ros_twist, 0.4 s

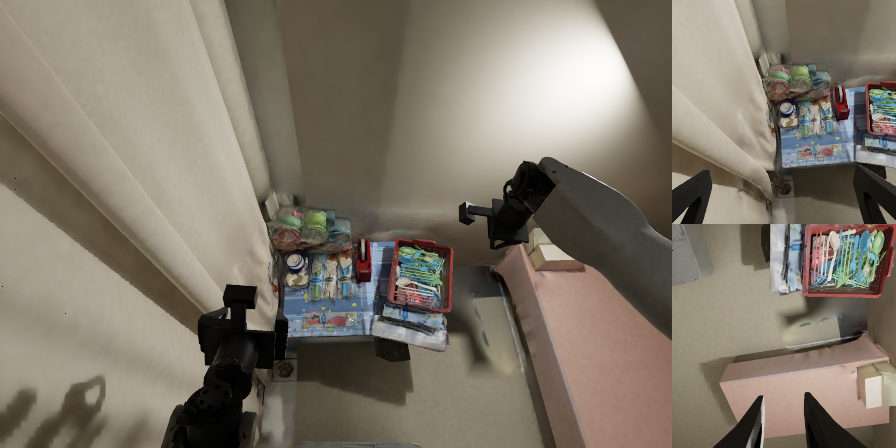R 567 -293 763, -1 1 -100, 98 -19 -1, 24. L 352 217 875, 81 5 -58, -3 -99 -12, 88. Base. Camera 158 60 1433, 56 2 -83, 1 -100 -2

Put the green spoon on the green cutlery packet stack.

right_twist: {linear: {x: 0.000, y: 0.000, z: 0.000}, angular: {x: 0.00, y: 0.00, z: 0.00}}
right_gripper: {position: 0.024}
left_twist: {linear: {x: 0.000, y: 0.000, z: 0.000}, angular: {x: 0.00, y: 0.00, z: 0.00}}
left_gripper: {position: 0.088}
cmd_vel: {linear: {x: 0.049, y: 0.007}, angular: {z: 0.000}}
